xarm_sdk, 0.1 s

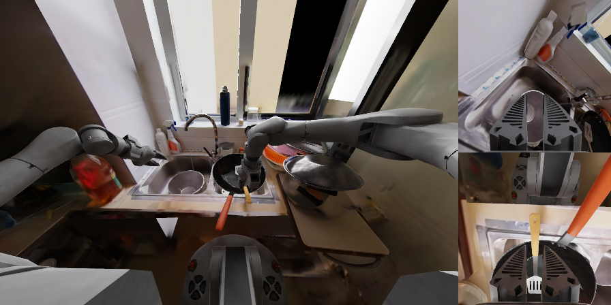R 349 -60 200, 18 1 -98, -7 100 0, 42. L 471 424 285, 65 -12 -75, 42 -77 48, 44. Base. Camera -116 27 729, 84 1 -55, 1 -100 0
right.set_servo_cartesian([349.2, -59.8, 200.3, 179.9, 10.3, -176.0])
right.set_gripper_position(299)
left.set_servo_cartesian([470.7, 423.7, 285.4, 147.3, -26.5, 44.7])
left.set_gripper_position(310)
base.move(0.0, 0.0, 0.0)

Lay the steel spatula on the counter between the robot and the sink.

right.set_servo_cartesian([354.4, -58.7, 194.8, 179.8, 10.8, -176.0])
right.set_gripper_position(282)
left.set_servo_cartesian([470.7, 423.7, 285.4, 147.2, -26.6, 44.8])
base.move(-0.2, 0.0, 0.0)
